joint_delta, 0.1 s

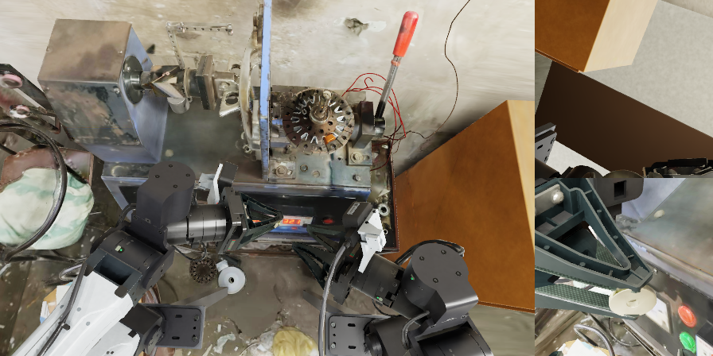R joints 18 26 27 -26 -41 11, 166 -61 204, 45 83 -33, 70 -56 -44, 40. L joints -26 59 34 -12 48 -80, 199 -5 182, 16 -91 -39, 38 -31 87, 19. Camera 117 -1 710, 28 1 -96, 5 -100 0

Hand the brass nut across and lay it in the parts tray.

R505506498513515506499 L496502491538524491495
